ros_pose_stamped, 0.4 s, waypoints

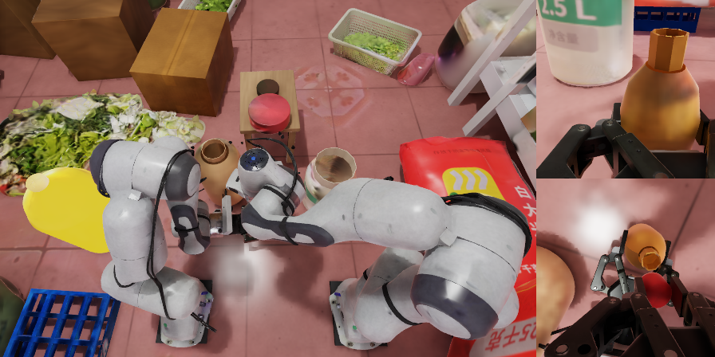R 258 37 198, 1 0 -100, -93 -36 -1, 29. L 263 14 65, 14 -97 -21, -99 -14 1, 64. Camera -83 -12 1107, 46 2 -89, 1 -100 -2
right_pose: {position: {x: 0.2584, y: 0.0369, z: 0.1975}, orientation: {x: -0.824, y: 0.566, z: -0.001, w: 0.004}}
right_gripper: {position: 0.0294}
left_pose: {position: {x: 0.2630, y: 0.0138, z: 0.0652}, orientation: {x: 0.589, y: -0.509, z: 0.472, w: 0.413}}
left_gripper: {position: 0.0638}

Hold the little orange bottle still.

right_pose: {position: {x: 0.2599, y: 0.0291, z: 0.1899}, orientation: {x: -0.824, y: 0.566, z: -0.001, w: 0.004}}
right_gripper: {position: 0.0000}
left_pose: {position: {x: 0.2621, y: 0.0136, z: 0.0672}, orientation: {x: 0.589, y: -0.509, z: 0.471, w: 0.414}}
left_gripper: {position: 0.0239}
